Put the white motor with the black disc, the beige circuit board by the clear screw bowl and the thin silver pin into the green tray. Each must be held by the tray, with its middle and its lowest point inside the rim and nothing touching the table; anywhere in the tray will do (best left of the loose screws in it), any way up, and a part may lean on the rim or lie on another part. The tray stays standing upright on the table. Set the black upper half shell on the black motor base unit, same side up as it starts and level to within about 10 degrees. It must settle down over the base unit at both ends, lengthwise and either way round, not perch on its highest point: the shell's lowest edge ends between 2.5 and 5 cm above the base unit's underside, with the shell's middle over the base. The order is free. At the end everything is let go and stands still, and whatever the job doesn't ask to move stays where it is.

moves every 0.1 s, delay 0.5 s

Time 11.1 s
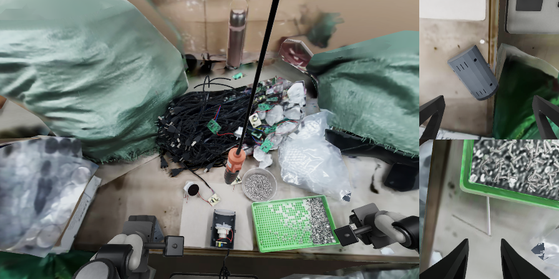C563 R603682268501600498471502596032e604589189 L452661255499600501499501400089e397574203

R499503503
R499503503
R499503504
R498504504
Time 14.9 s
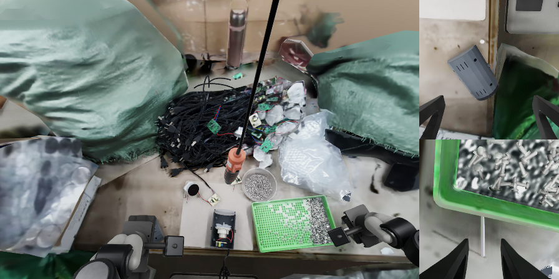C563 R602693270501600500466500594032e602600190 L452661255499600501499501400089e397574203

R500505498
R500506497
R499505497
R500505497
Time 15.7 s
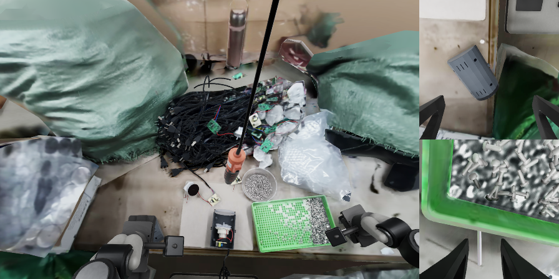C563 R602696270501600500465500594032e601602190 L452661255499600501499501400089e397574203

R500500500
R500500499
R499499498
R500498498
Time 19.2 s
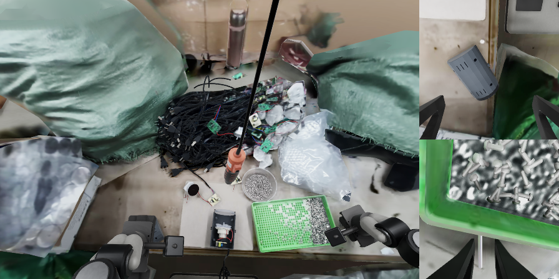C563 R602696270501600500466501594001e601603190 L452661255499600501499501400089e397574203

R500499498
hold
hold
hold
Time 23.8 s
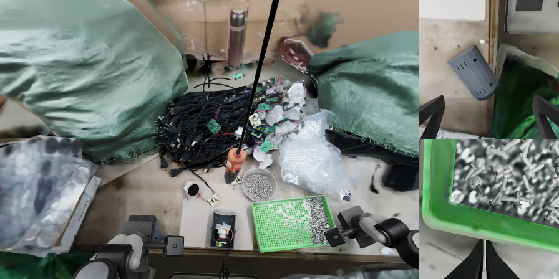C563 R601696270501600499465501594002e601604190 L452661255499600501499501400089e397574203

R500504499
R500502499
R500501499
R500500500
hold
R500499500
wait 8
R499485500
R499469500
R494461500
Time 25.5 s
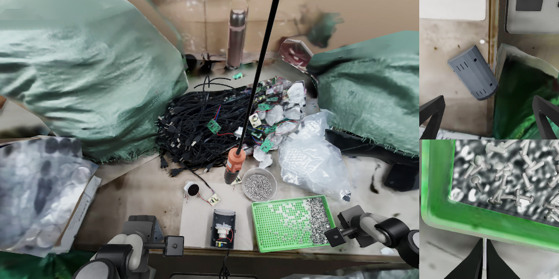C563 R602696270501600499465501594003e602602190 L452661255499600501499501400089e397574203

R489459501
R475465497
R469470495
R480482498
R495492501
R504499500
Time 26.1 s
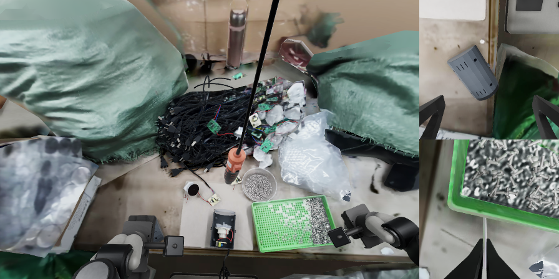C563 R597684269500600500466500594003e603593189 L452661255499600501499501400089e397574203

R503499500
R503499500
R503499501
R502500500
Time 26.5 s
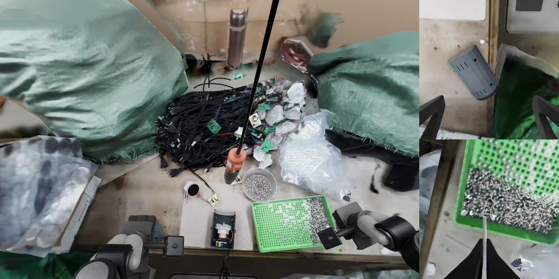C563 R588677268500600500465500594003e604585188 L452661255499600501499501400089e397574203

hold
hold
hold
R493506499499499499500e500507501
R475522495e498524502
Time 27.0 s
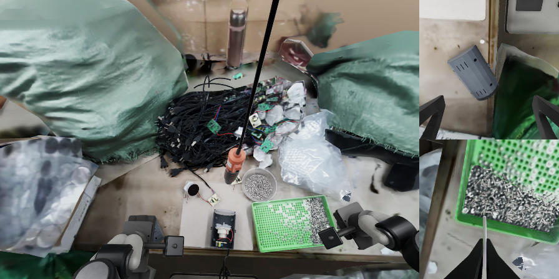C563 R589677268500600499465501594003e604585188 L452661255499600501499501400089e397574203

R449537492499499500500e496544502
R429541488499498503500e491556502
R428533490500500504500e488554501
R449516497502501503500e490536500
R476504501e495516500
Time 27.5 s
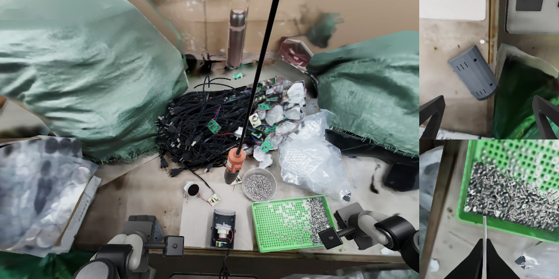C563 R588679268504600499466502594003e603590188 L452661255499600501499501400089e397574203

R494500501
hold
hold
hold
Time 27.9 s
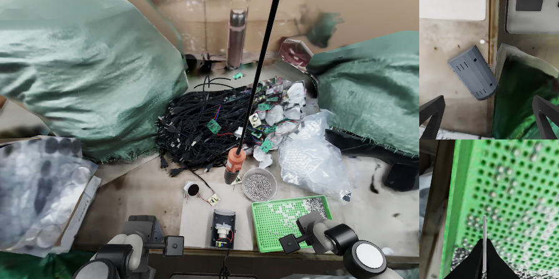C563 R563692265501600499466502594003e601605189 L452661255499600501499501400089e397574203

R500501500500500500540
R500500500500500500540
R500500500500500500532
R500500500500500500513
R500500501500500500505
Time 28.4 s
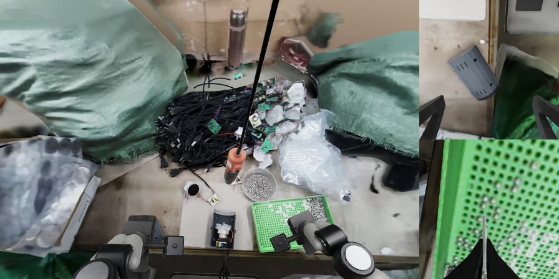C563 R562692265501600499465501594003e600608189 L452661255499600501499501400089e397574203

hold
hold
hold
R499482503
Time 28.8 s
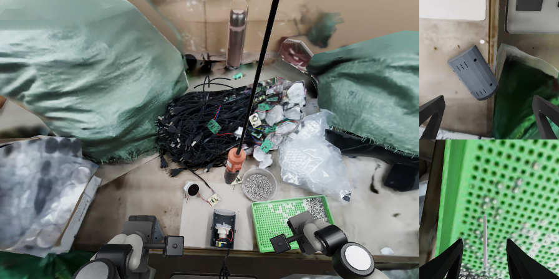C563 R562692265501600499465501594046e600608189 L452661255499600501499501400089e397574203

R498465506
R494457520500501501500
R492459534499502502500
R485464539498503504500
R481465541499502505500e486502531
R479464541499501505500e484494534
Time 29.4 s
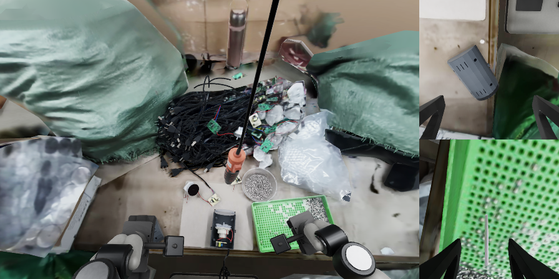C563 R561687265500600498465502594047e600607191 L452661255499600501499501400089e397574203

R481463541499501504500
R480463542499501504500
R479466540499501504500
R480465540499501504500e476480537
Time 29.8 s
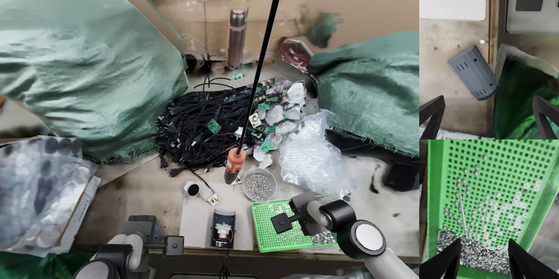C563 R558673279497600496470503595047e597606198 L452661255499600501499501400089e397574203

R481462541499501503500e474472537
R487473527
R490487510
R496500499
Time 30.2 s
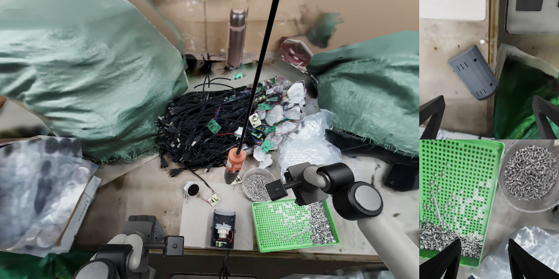C563 R552661294492599492474506596047e590604211 L452661255499600501499501400089e397574203

R499503497
R499503498
R499502498
R499502498
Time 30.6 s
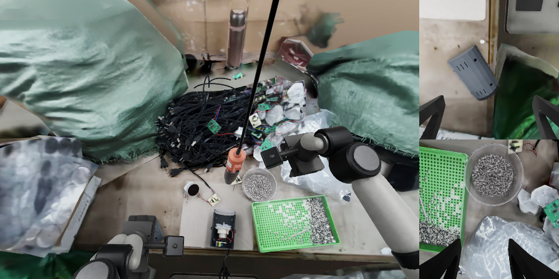C563 R548650306489599493475504597047e583599221 L452661255499600501499501400089e397574203

R500502498
hold
hold
hold
hold
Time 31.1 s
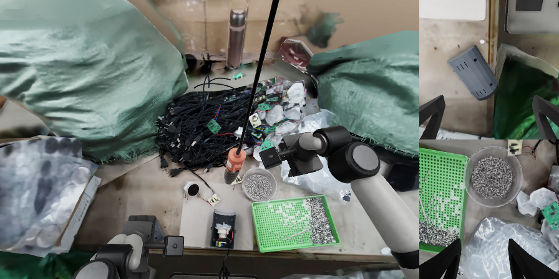C563 R548650305489599492475505597047e583599221 L452661255499600501499501400089e397574203

R498501501e499500501
R495506504500501502500e496501504
R490512508499501504500e491502508
R482517511498502505500e485503512
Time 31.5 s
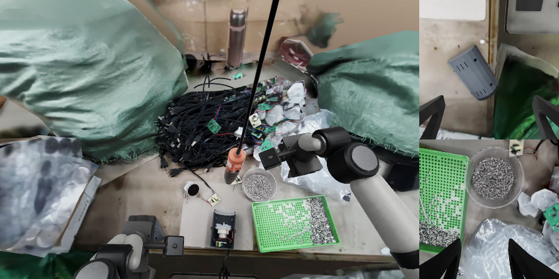C563 R548651305489599492474505597047e582599222 L452661255499600501499501400089e397574203

R475520513498502505500e479502515
R469522514499501506500e475501517
R467525514499501506500e472500518
R465526513498502505500e468499519
R463525511498502504500e465497519
R462523509499501504500e464495518
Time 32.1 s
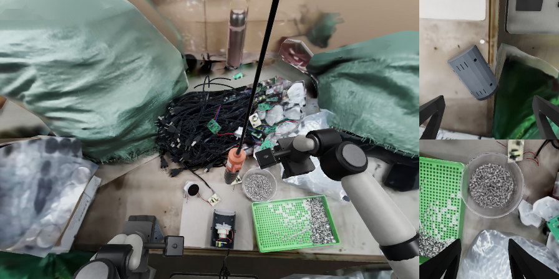C563 R543659307483598488477508597047e578600225 L452661255499600501499501400089e397574203

R464521507500501502500e463493516
R468519506500502501500e463492514
R471515506501502500500e464491511
R476511505e467491509
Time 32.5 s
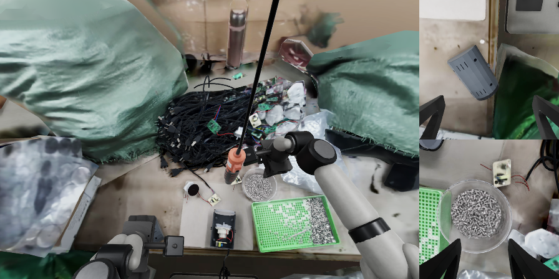C563 R532672311477596484479511597047e566600232 L452661255499600501499501400089e397574203

R480507505502500499500e471491507
R485504505503501498500e476492505
R488502504503501498500e482493503
R493499504e489495502
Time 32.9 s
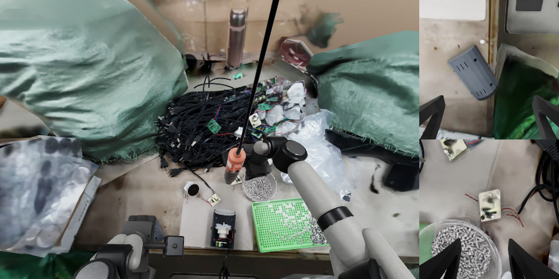C563 R521682312475595483482513598047e553598238 L452661255499600501499501400089e397574203

R498497504e495497501
R499498504
R499498503
R499497503
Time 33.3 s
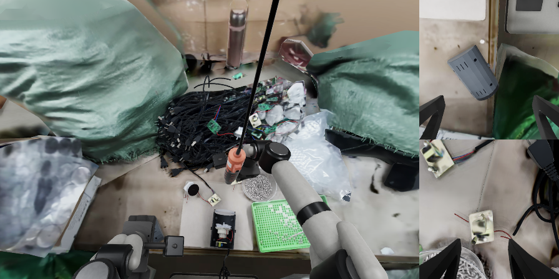C563 R515686313477596484483512598047e544596240 L452661255499600501499501400089e397574203

R499497503
R500498503
hold
hold
